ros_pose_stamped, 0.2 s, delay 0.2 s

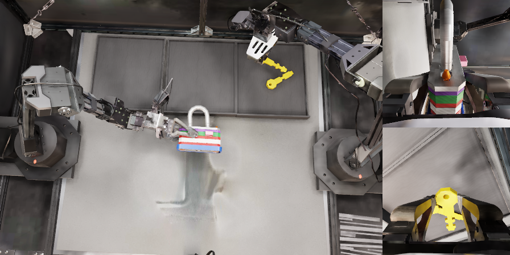R 317 -201 70, -10 -9 -99, 85 -53 -4, 31. L 40 9 106, -18 -98 -1, 1 -1 100, 38. Camera -164 10 1061, 23 1 -97, 5 -100 0
right_pose: {position: {x: 0.3171, y: -0.2011, z: 0.0698}, orientation: {x: 0.872, y: 0.484, z: -0.068, w: 0.016}}
right_gripper: {position: 0.0310}
left_pose: {position: {x: 0.0395, y: 0.0091, z: 0.1062}, orientation: {x: 0.708, y: -0.060, z: -0.068, w: 0.701}}
left_gripper: {position: 0.0378}

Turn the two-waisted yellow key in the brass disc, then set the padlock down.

right_pose: {position: {x: 0.2723, y: -0.1945, z: 0.0808}, orientation: {x: 0.812, y: 0.581, z: -0.048, w: 0.014}}
right_gripper: {position: 0.0000}
left_pose: {position: {x: 0.0393, y: 0.0091, z: 0.1061}, orientation: {x: 0.708, y: -0.060, z: -0.068, w: 0.701}}
left_gripper: {position: 0.0000}
